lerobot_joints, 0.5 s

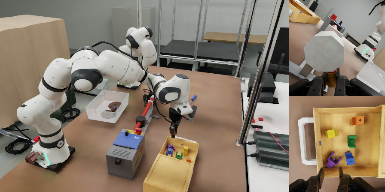R joints -2 37 34 -95 -24 123 43, 593 -230 137, 0 0 -100, -5 -100 0, 36. L joints -63 43 31 -144 -126 79 133, 294 120 68, -5 -99 -14, -80 -4 60, 21. Camera 767 -1175 890, -31 83 -47, 94 35 0
{"right_j1.pos": -1.9, "right_j2.pos": 37.2, "right_j3.pos": 34.1, "right_j4.pos": -94.7, "right_j5.pos": -23.5, "right_j6.pos": 123.3, "right_j7.pos": 42.7, "right_grip.pos": 40, "left_j1.pos": -63.2, "left_j2.pos": 42.6, "left_j3.pos": 31.2, "left_j4.pos": -144.4, "left_j5.pos": -126.4, "left_j6.pos": 79.5, "left_j7.pos": 132.7, "left_grip.pos": 24}

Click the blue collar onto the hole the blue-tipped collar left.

{"right_j1.pos": -1.9, "right_j2.pos": 37.2, "right_j3.pos": 34.1, "right_j4.pos": -94.7, "right_j5.pos": -23.5, "right_j6.pos": 123.3, "right_j7.pos": 42.7, "right_grip.pos": 41, "left_j1.pos": -60.3, "left_j2.pos": 40.7, "left_j3.pos": 29.1, "left_j4.pos": -145.6, "left_j5.pos": -122.4, "left_j6.pos": 78.2, "left_j7.pos": 113.4, "left_grip.pos": 0}
